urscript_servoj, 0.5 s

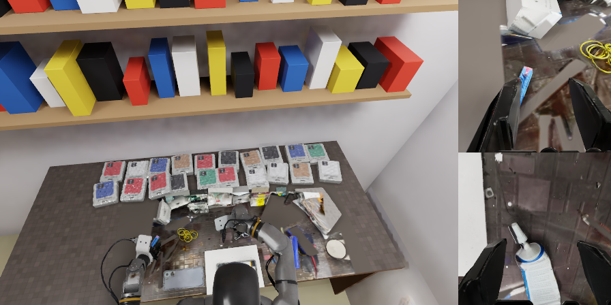R joints -97 -20 85 29 25 41 67, 332 9 64, 7 8 -99, 97 23 8, 60. L joints 29 67 37 -12 -62 38 -18, 258 342 71, 81 -7 -58, -8 -100 1, 38. Camera -84 19 1079, 64 2 -77, 3 -100 0
servoj([-1.6999, -0.3556, 1.4772, 0.5028, 0.4277, 0.7097, 1.1678]) # right
rq_move(67) # right
servoj([0.5017, 1.1657, 0.6467, -0.2142, -1.0845, 0.6623, -0.3222]) # left
rq_move(137) # left

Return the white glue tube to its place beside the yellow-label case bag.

servoj([-1.7386, -0.4722, 1.6324, 0.4838, 0.2789, 0.3997, 1.3096]) # right
rq_move(47) # right
rq_move(135) # left
